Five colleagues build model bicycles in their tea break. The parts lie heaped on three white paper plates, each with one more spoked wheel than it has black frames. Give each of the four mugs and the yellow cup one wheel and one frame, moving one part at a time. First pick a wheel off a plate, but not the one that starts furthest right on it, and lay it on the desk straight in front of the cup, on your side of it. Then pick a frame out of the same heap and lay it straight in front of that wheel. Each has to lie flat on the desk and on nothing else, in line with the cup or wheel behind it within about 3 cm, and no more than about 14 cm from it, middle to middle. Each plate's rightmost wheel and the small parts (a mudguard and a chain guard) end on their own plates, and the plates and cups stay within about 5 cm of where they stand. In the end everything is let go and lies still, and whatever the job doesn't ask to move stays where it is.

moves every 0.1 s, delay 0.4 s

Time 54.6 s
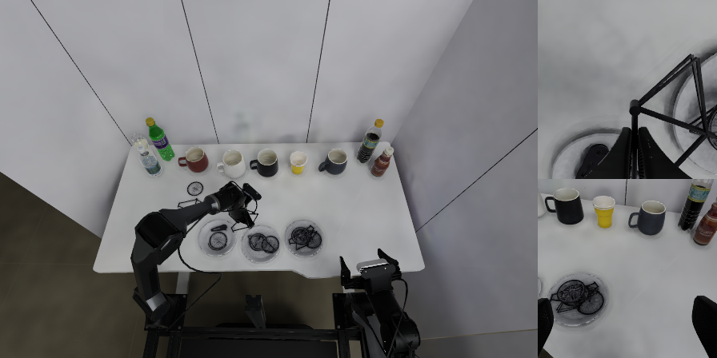C560 R561704308491548587599492515100 L472753357500600508571505430004

L478516526497515502497
L482518520497514502497
L486518515497513502497
L489518511497512502497
L490517508497510501497
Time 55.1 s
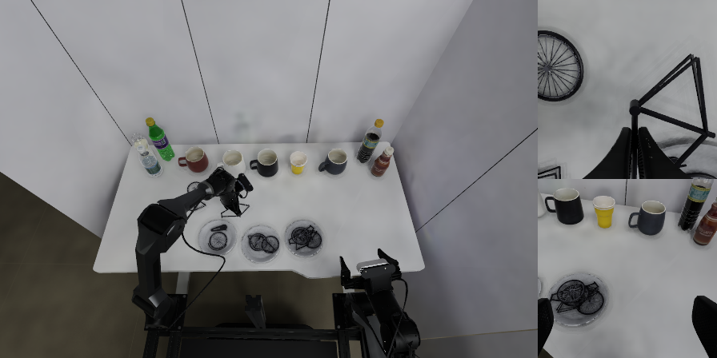C560 R561704308491548587599492515100 L463756370499600505554505416004

L492513505498506501497
L494512502498503501497
L496513502
L496514502
L496515502499500500497
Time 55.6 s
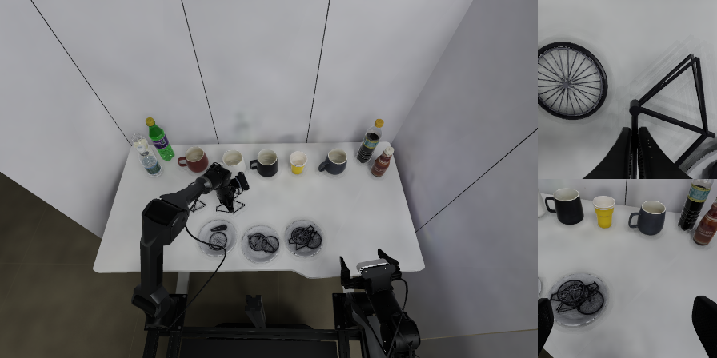C560 R561704308491548587599492515100 L459761375498600504539504408004

L496512502
L497511503
L497510502
L498509502
L498508502
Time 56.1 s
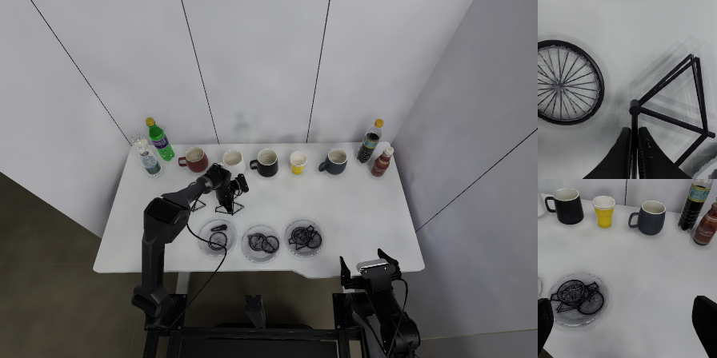C560 R561704308491548587599492515100 L458764375497600501536502407004

L497508501
L497508501
L497508501500499500514
L497507500500500500513
L498505499499500500509
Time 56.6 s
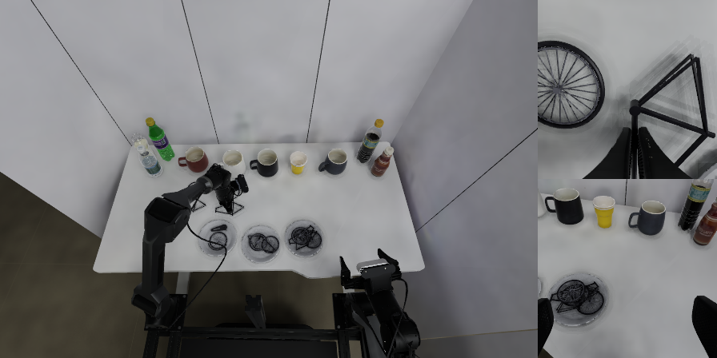C560 R561704308491548587599492515100 L458765376497600501535502406004

L499503499
L499502499
hold
hold
hold
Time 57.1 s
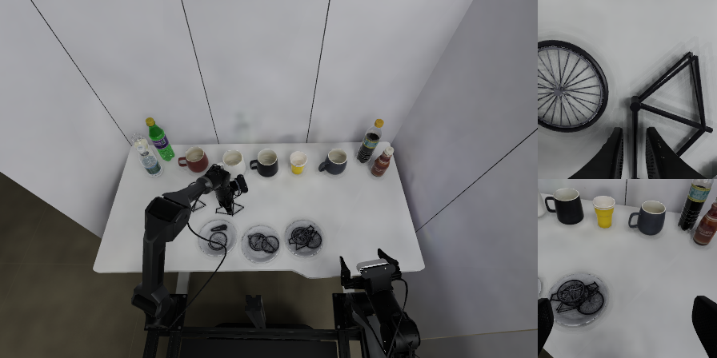C560 R561704308491548587599492515100 L457767376498600502536502407015

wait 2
L503489496
L506478493501502499500
L515473483501504498540
L523473473501506497540
L527476466500507497540
L520484473500505498532
L521488473501504498519
L523491470501504497507
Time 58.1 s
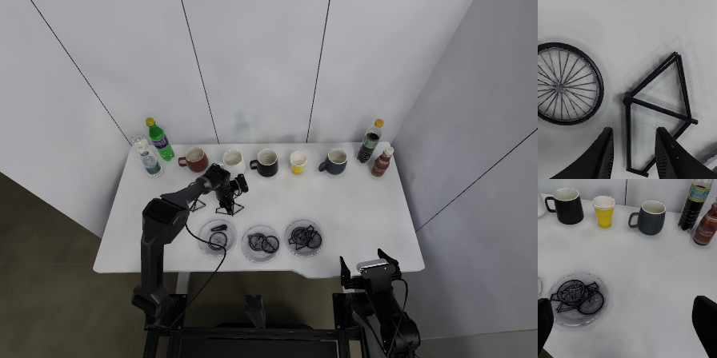C560 R561704308491548587599492515100 L459762374499600503534503406038

L528491466501504496500
L525491474502504496500
L526493474502504496500
L527495472503504496500
L530496467503504496500
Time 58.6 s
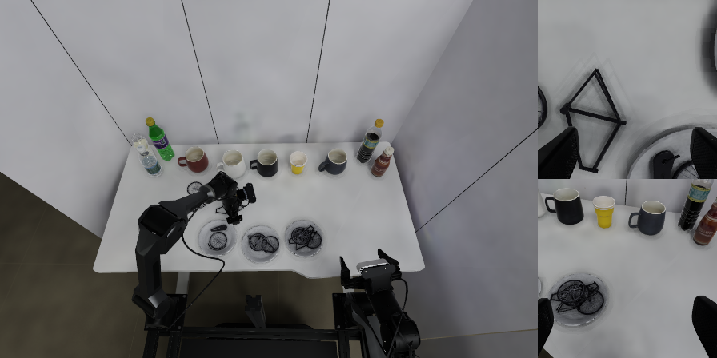C560 R561704308491548587599492515100 L467757361502600501526501403079

L525496474502503496500
L523496477502503496500
L520497480502503496500
L520498480502504496500
L518498482502503496500
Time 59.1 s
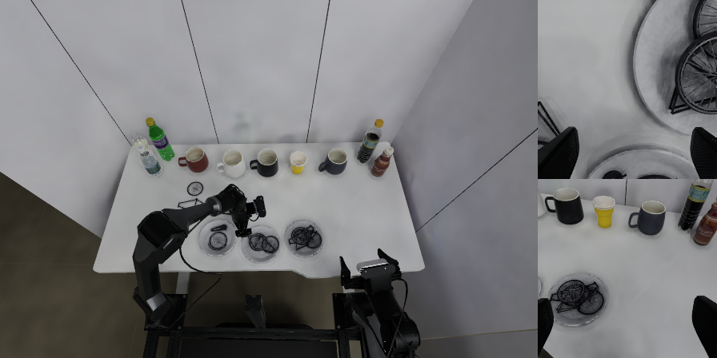C560 R561704308491548587599492515100 L477756349505600502519501402079

L515498486502502496500
L512497489502502496500
L511497491502502496500
L510497492502503497500
L510497492502503497500
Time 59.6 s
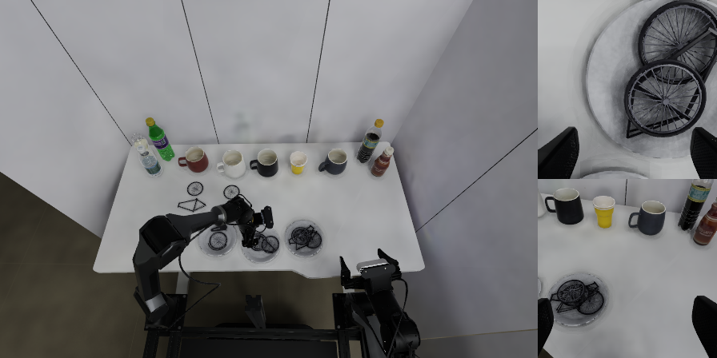C560 R561704308491548587599492515100 L484757341509600502514501401079

L510498492502503497500
L510498492502503496500
L508497494501503497500
L506496496501502497500
L504496498
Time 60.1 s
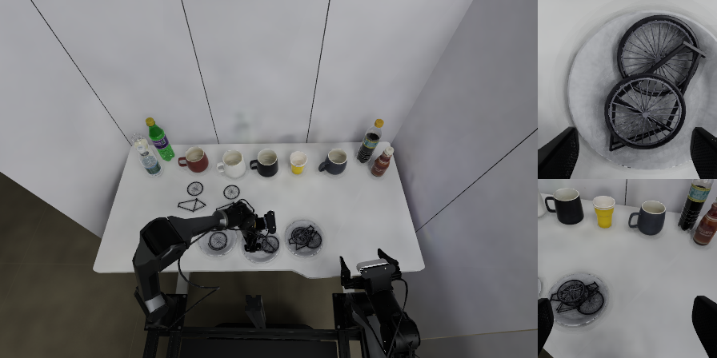C560 R561704308491548587599492515100 L486758338511599503511501401079

L504496499
L504496499
L504496499
L503496499
L502498499
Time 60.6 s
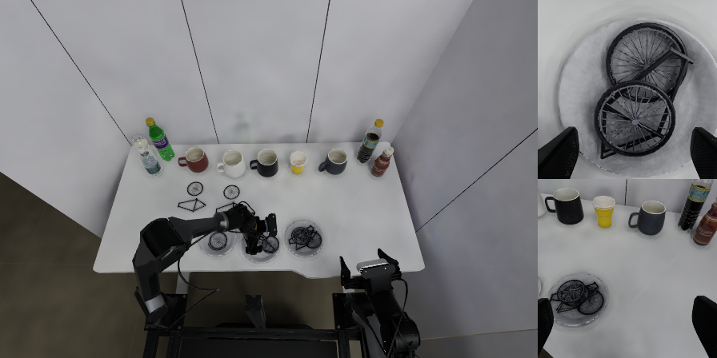C560 R561704308491548587599492515100 L488758336513599502509501400079

hold
hold
hold
hold
L500508500
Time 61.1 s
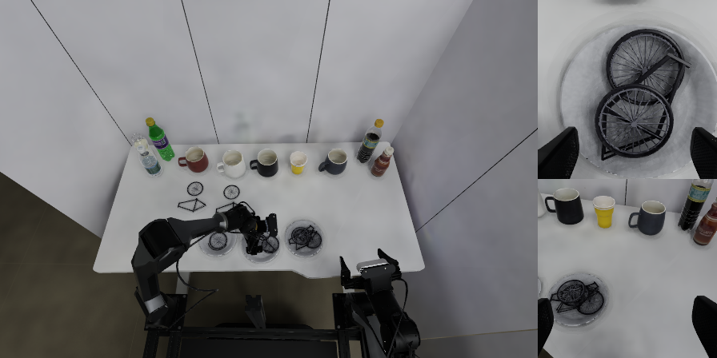C560 R561704308491548587599492515100 L489757336514599503508502400079

L499517500501500501500
L500521501
L500523501
L500518501
L499512501
L498508500
L498507500
